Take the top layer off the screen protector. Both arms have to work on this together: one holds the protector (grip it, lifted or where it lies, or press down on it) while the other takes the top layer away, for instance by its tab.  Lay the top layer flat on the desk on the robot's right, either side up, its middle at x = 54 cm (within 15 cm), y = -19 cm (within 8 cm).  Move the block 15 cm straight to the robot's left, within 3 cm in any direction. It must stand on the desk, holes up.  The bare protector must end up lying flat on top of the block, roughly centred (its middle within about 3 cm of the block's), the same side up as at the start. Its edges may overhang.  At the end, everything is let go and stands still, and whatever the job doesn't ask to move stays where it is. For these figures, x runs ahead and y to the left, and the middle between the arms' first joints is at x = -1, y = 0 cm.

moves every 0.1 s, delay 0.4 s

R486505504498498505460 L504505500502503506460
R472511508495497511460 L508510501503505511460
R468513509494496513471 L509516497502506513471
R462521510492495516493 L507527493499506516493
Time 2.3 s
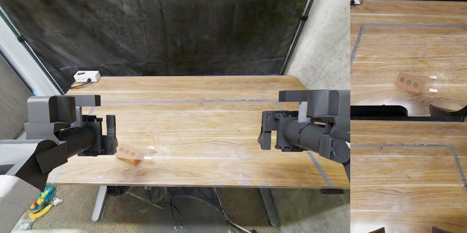C547 R571604321502566575600499499075 L445604318502566575600499498074

R458524510490495517508 L505531494499506518507
R460521510491495516500 L504528494499505517500
R458521511491495517500 L502528493500505518500
R457520511491495518500 L503527494501505520500
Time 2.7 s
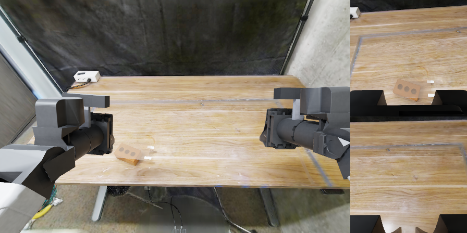C547 R565605323495567574600506501027 L449603320503560580599507491027

R460519510491496517500 L502526493500505518500
R458521508490495518500 L502528493499505519500
R457521509490495518500 L501528493500505520500
R460519508491495517500 L502526492500505519500
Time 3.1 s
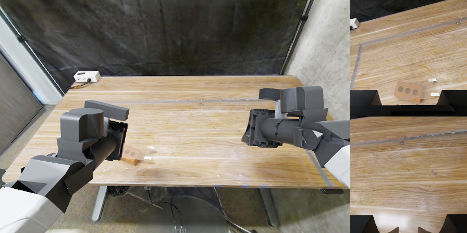C547 R554610326481570569598521505029 L453607321500556583596522484029

R458520507490495517500 L501527492500505520500
R456521507489495518500 L502527493501505521500
R460520506489495516500 L501526493500504519500
R459522505488495517500 L500528492499505520500
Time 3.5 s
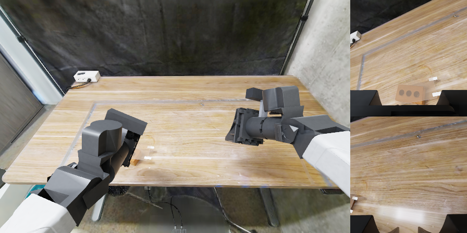C547 R542614330467570563593536508029 L456612321498552585590538479029

R457521506489495518500 L501529493500505521500
R460520505489495516500 L501531493498505520500
R459522503487494516500 L502534492497505522500
R458522505487494517500 L502535493498505523500
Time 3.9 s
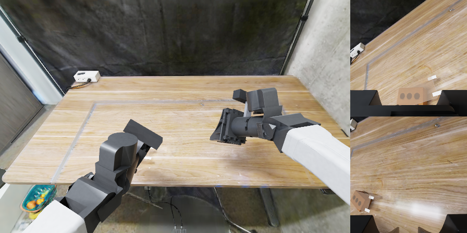C547 R530619333453568557586550510029 L460615322497546589581553476029

R462520505489495516500 L502533493498505522500
R460522502487494516500 L500535492497505523500
R458523502487494517500 L501534493498506524500
R462522502487494515500 L501533492498505522500
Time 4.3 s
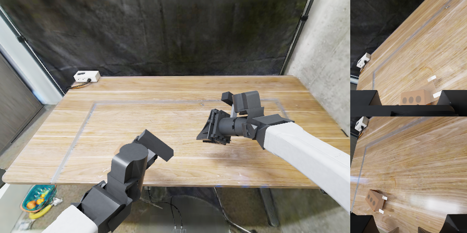C547 R519623336440563550576564511029 L463618322496539592571566475029

R461525500485494516500 L500534491497506524500
R460524502486494517500 L500533492498506525500
R465522501486495515500 L499531492498505523500
R465527498484493515500 L499533492498506525500
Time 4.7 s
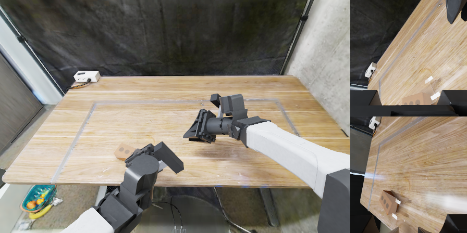C547 R507627340428554544564576511029 L467622323497534594557578474029

R464529500484493516500 L499533493499507526500
R472526498486494513500 L497531492497506523500
R477530493484494512500 L496537493496505523500
R481529494486495511500 L498536496498505521500
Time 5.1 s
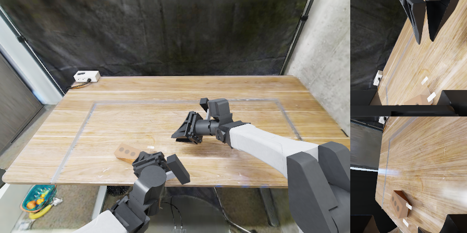C547 R495631343418545536551586509029 L470627323498528596542587475029

R483530495486495510500 L498540496497505521500
R488529493486496507500 L495536493494504519500
R490527492488496506500 L494530494495503516500
R492524493490496505500 L495525496497504513500
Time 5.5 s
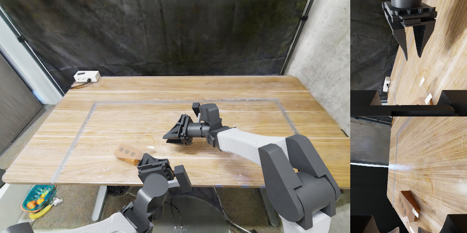C547 R486635345411534530537593507029 L472631324500522598527594479029

R493524493490496505500 L495527496496504513500
R494526493490496504500 L494529495494504513500
R494527493490496503500 L494526495495503511500
R494526493491497503500 L494524496496503510500
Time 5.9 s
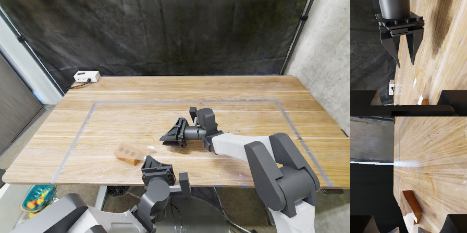C547 R483639345407527526529596503029 L473637326500520598515597480029

R494525493491497504500 L492525496495503511500
R495523492491497503500 L492523495495503510500
R497523492491497501500 L493520494495502508500
R498520493492498500500 L493517493495502506500
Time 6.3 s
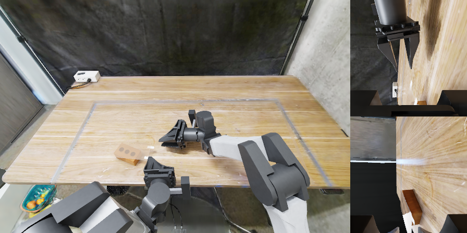C547 R482642346405523523524597501029 L473640326501519598508598481029

R498518494494498499500 L493516493495501505500
R498518494494498499500 L493515493495501505500
R498518494495498499500 L493515493495501505500
R498517494495498499500 L494513495496501504500
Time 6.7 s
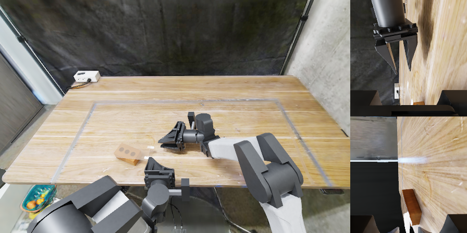C547 R481643345404520521520598498029 L473642327502519598503598481029

R499512495496499499500 L497508497497500502500
R499505497 L499503499
hold
hold
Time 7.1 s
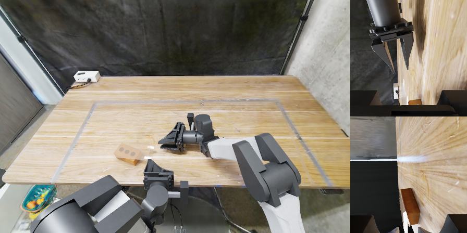C547 R481646345404521520520598496029 L472645326502521598500598479029

hold
hold
hold
L500498500
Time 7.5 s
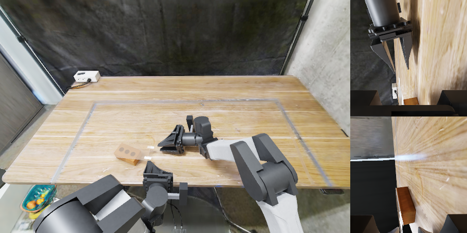C547 R480648344404522519521598494029 L471646325502523597498597477029

L501498500
R500497497 L503496502
R498494494 L504495503
R494494494500499500500 L505493508
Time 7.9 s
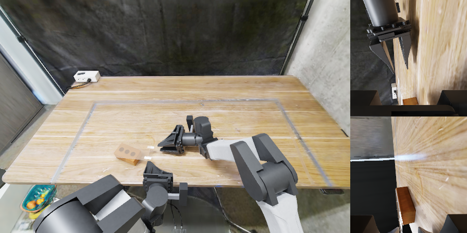C547 R480648344404522519521598494029 L471646325502524597497597476029

R491493495500498500500 L505491513503500498500
R489492498 L506491516503499497500
R489491502502498501500 L505492516503498498500
R490490506503498501500 L504494514502499498500
R490493507503499501500 L503496513502499499500
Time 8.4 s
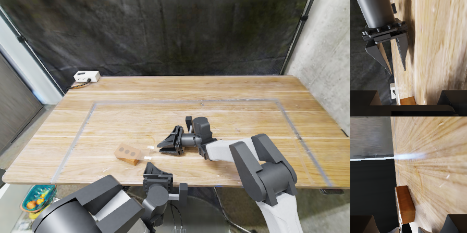C547 R479648342404522517521597493029 L471648325501526597496596474029

R491499505 L502499513501498499500
R491504503500498500500 L503499513
R492505503 L503501511
R495503504 L502502508
